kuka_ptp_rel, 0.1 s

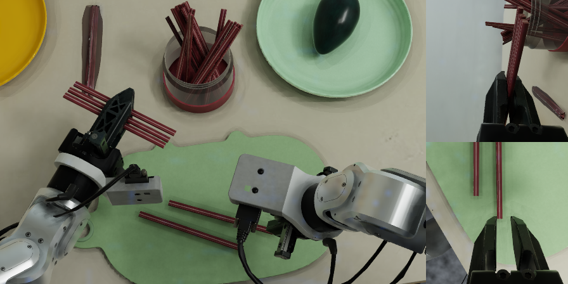R joints -68 -69 75 -28 70 54 15, 234 -76 47, 12 40 -91, 96 -29 0, 14. L joints -35 56 -68 -14 26 27 21, 359 87 101, 89 -45 -2, -2 1 -100, 3. Camera 26 -20 833, 36 2 -93, 0 -100 -2

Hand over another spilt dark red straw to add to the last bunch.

R: PTP_REL {A1 -0.31, A2 -0.08, A3 -0.11, A4 0.33, A5 0.11, A6 0.12, A7 0.45}
R: GRIP(13.3)
L: PTP_REL {A1 0.05, A2 0.03, A3 -0.02, A4 -0.05, A5 0.03, A6 0.06, A7 0.00}
L: GRIP(0.0)
